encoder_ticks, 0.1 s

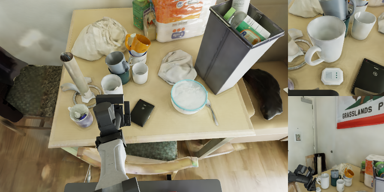R joints 16 105 56 11 13 9, 452 94 70, 81 -1 -59, -1 -100 0, 71. Camera 149 -9 788, 48 -2 -88, -4 -100 0
2225,3241,2690,2176,2195,2156,71

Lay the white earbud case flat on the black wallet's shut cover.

2225,3292,2729,2191,2190,2155,72
